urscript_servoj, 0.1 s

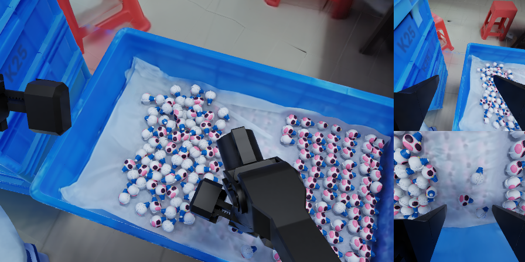R joints 25 96 63 -58 -1 39, 253 -109 57, -2 0 -100, -24 -97 1, 71. L joints 0 71 74 -44 0 0, 358 233 282, 75 1 -66, 1 -100 1, 86. Camera 161 -42 670, 39 7 -92, 17 -99 0
servoj([0.4364, 1.6763, 1.1010, -1.0136, -0.0099, 0.6766]) # right
rq_move(45) # right
servoj([0.0079, 1.2444, 1.2991, -0.7713, 0.0018, -0.0072]) # left
rq_move(0) # left

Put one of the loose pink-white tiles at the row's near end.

servoj([0.4415, 1.6853, 1.0691, -0.9724, -0.0100, 0.6806]) # right
rq_move(124) # right
